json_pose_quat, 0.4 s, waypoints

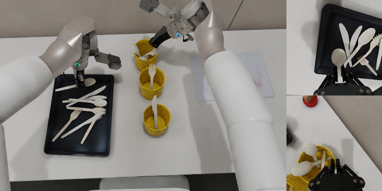R 670 -54 104, 27 47 -84, 85 -53 -2, 4. L 520 219 66, -7 26 -96, -96 -28 0, 10. Camera 149 -10 852, 38 -1 -93, -3 -100 0
{"right": {"position": [0.670, -0.054, 0.104], "rotation": [0.145, -0.839, -0.465, -0.241], "gripper": 0.004}, "left": {"position": [0.520, 0.219, 0.066], "rotation": [0.083, -0.791, 0.596, 0.107], "gripper": 0.010}}

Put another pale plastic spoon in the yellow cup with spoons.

{"right": {"rotation": [0.145, -0.840, -0.465, -0.241], "gripper": 0.000}, "left": {"position": [0.547, 0.139, 0.142], "rotation": [-0.045, -0.789, 0.609, -0.068], "gripper": 0.000}}
